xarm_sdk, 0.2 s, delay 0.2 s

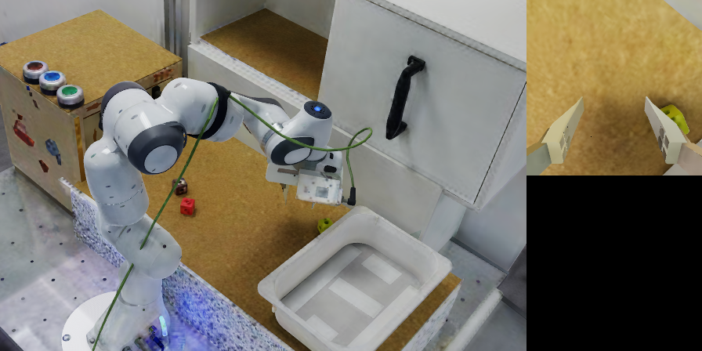R 453 -131 57, 8 8 -99, 57 -82 -2, 70. Camera -634 -852 1275, 59 47 -66, 67 -74 7
arm.set_servo_cartesian([453.5, -131.3, 57.2, -178.9, -6.3, 34.8])
arm.set_gripper_position(751)

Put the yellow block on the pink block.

arm.set_servo_cartesian([461.4, -179.3, 60.6, -179.2, -6.0, 47.1])
arm.set_gripper_position(747)
